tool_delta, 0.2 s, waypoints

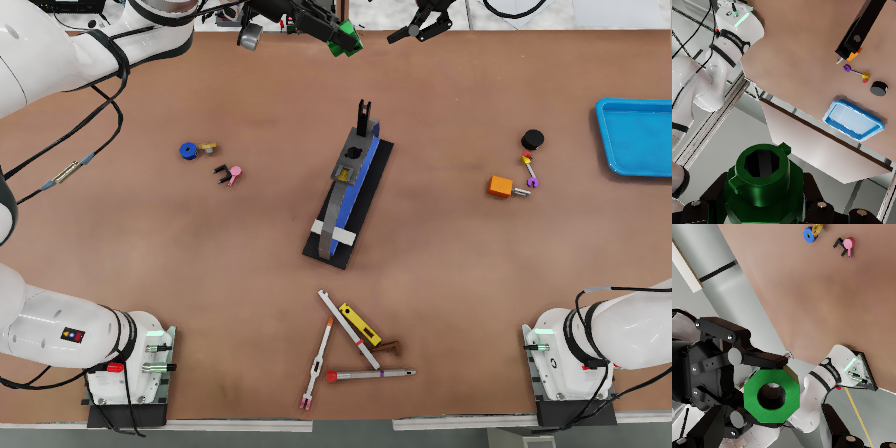R 75 502 561, -86 44 -26, 51 75 -42, 69. L 23 527 544, 87 42 -24, -1 50 86, 51. Camera 1046, 0 93 36, 100 0 0

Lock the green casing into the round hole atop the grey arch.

R498500499500500500501 L501499498500500500460
